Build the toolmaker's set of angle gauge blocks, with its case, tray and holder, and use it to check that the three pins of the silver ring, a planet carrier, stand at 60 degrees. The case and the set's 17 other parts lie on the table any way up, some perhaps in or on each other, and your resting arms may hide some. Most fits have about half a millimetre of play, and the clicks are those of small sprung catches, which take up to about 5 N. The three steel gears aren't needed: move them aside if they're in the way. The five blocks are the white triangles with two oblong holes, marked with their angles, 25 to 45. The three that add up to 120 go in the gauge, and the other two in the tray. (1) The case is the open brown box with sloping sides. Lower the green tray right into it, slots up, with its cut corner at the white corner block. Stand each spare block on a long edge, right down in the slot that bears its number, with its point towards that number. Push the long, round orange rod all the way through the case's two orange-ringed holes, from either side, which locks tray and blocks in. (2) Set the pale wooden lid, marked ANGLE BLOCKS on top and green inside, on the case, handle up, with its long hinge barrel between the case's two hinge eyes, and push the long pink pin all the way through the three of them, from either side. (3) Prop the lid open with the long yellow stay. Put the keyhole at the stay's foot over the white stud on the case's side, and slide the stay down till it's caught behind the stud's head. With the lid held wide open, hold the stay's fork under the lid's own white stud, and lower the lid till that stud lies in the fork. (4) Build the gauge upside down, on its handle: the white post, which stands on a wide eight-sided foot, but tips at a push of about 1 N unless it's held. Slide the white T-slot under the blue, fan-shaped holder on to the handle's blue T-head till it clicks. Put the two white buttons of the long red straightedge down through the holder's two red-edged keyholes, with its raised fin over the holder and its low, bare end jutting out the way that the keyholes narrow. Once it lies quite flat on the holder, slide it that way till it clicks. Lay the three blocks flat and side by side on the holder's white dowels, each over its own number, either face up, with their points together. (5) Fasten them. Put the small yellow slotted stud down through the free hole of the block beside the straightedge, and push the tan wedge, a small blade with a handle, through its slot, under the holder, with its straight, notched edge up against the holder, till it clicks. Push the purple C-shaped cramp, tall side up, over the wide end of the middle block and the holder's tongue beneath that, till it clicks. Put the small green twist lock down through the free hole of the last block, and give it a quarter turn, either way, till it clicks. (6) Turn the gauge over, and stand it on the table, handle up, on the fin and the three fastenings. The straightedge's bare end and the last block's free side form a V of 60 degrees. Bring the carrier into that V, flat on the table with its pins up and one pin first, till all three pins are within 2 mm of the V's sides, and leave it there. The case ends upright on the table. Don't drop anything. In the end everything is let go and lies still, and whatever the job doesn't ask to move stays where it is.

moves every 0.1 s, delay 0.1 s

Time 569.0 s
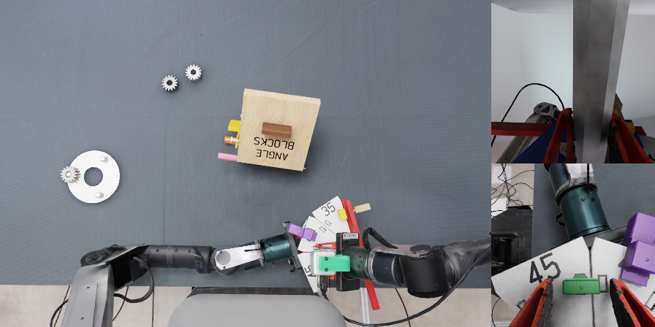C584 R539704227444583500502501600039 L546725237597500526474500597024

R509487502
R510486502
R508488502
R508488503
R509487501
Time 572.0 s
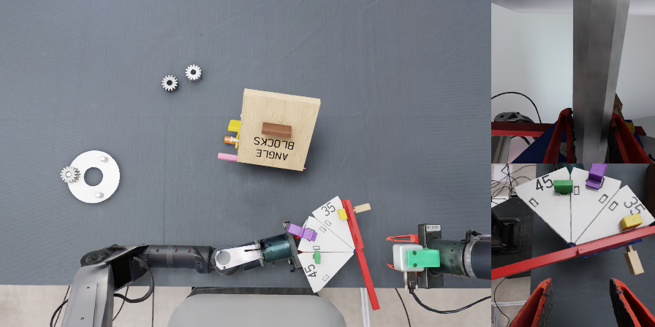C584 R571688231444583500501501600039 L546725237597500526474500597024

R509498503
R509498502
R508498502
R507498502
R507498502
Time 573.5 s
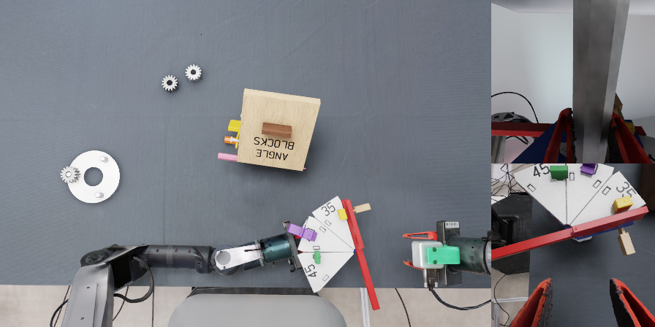C584 R578686233444583501502500600039 L546725237597500526474500597024

R504499501
R504499501
R504499500
R504499501
R504499501
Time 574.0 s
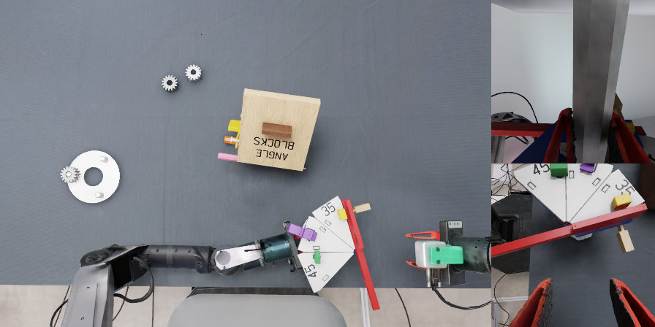C584 R579686233444583501502500600039 L546725237597500526474500597024

R503499501
hold
hold
hold
hold
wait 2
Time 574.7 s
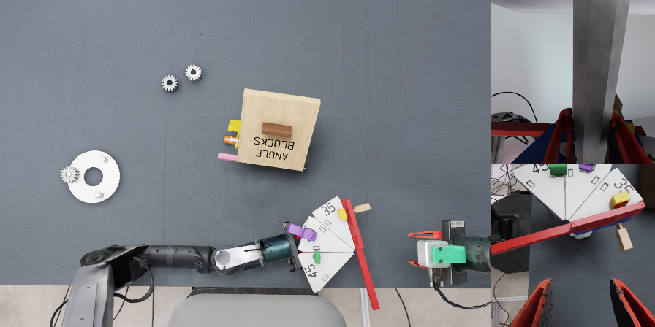C584 R580686233444583501502500600039 L546725237597500526474500597024

hold
L500495500
L499491500
L498487499
L498481499
L499477499
L501472498502502497490
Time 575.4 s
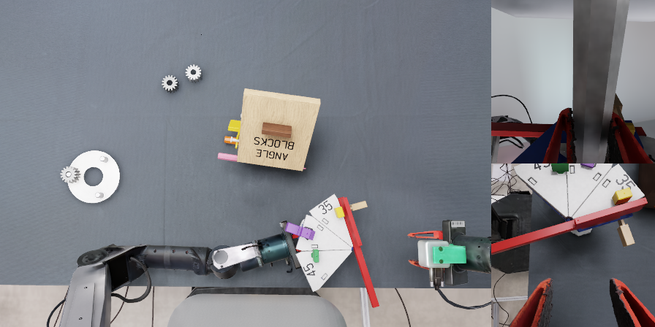C584 R580686233444583501502500600039 L543724239596505529471501596024

L503467495502503496490
L506468493503504495490
L508465491503504494490
L508463490503504495490
L507460490503505494490
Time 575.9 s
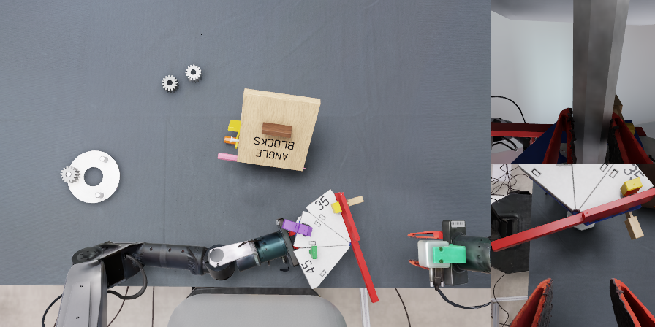C584 R580686233444583501502500600039 L542721240595507531469501595024

L507458490503505493490
L506460491503504494490
L506466491503504494490
L506465490503505494490
L506463490503505495490
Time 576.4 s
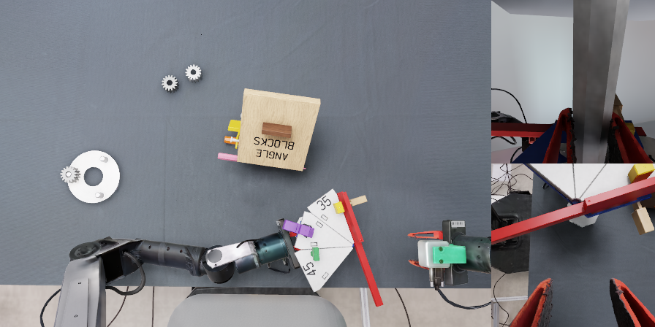C584 R580686233444583501502500600039 L542714240595507531469502595024

L506459490504505494490
L506458490504505493490
L505459490504504493490
L505465490504504494490
L506471489503505494490
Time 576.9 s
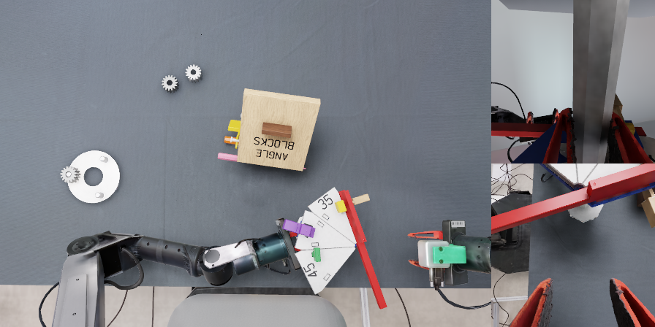C584 R580686233444583501502500600039 L541707240595507531469501595024

L507475489503505494490
L506476489503504494490
L506476489503504494490
L506476489503504494490
L506480491503504495490
